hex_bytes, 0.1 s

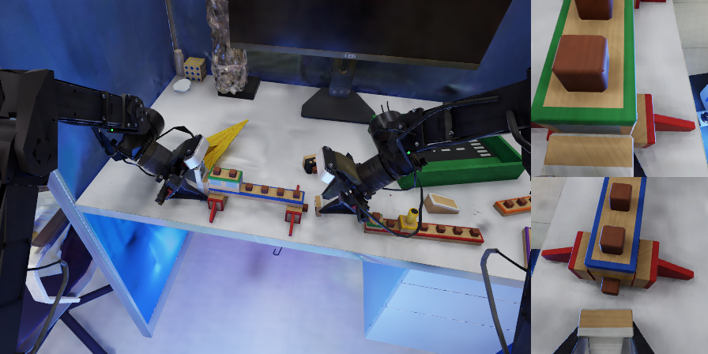R 131 505 432, -68 73 1, 3 1 100, 31. L -113 517 473, 78 61 -14, -18 0 -98, 31. Camera 536, 2 71 71, 100 -3 0

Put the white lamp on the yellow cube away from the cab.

80D807822800800800FFF800800800800800800FFF
